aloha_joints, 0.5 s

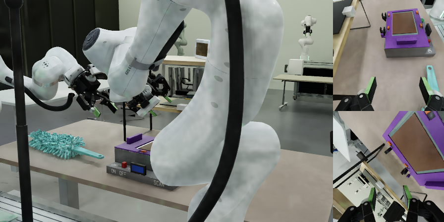R joints 49 -22 11 -145 -58 126 -131, 359 -78 214, 75 -16 -64, -44 59 -67, 60. L joints -90 -66 80 -148 20 141 69, 415 179 148, -5 -78 -62, -100 7 0, 86. Camera -639 -652 458, 85 47 -22, 49 -87 0
[-1.564, -1.148, 1.397, -2.579, 0.350, 2.453, 1.209, 0.99, 0.855, -0.386, 0.196, -2.533, -1.011, 2.192, -2.293, 0.69]

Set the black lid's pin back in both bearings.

[-1.564, -1.148, 1.397, -2.579, 0.350, 2.453, 1.209, 1.00, 0.764, -0.357, 0.161, -2.510, -1.151, 2.358, -1.923, 0.69]
